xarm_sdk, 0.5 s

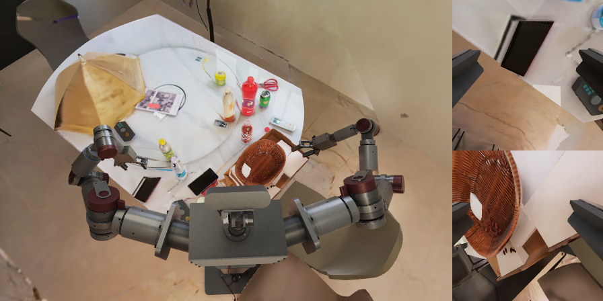R 398 -353 142, 2 66 -75, -5 -75 -66, 82. L 320 453 218, 2 -3 -100, -1 -100 3, 82. Camera -197 25 1373, 46 -1 -89, -4 -100 -2
right.set_servo_cartesian([398.2, -353.3, 141.5, -138.3, 1.0, -2.7])
right.set_gripper_position(842)
left.set_servo_cartesian([320.3, 453.5, 217.5, 178.4, -0.9, -0.4])
left.set_gripper_position(841)

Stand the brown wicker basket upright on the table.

right.set_servo_cartesian([402.7, -336.0, 133.0, -136.9, 0.6, -2.7])
right.set_gripper_position(607)
left.set_servo_cartesian([320.4, 453.5, 217.5, 178.4, -0.9, -0.4])
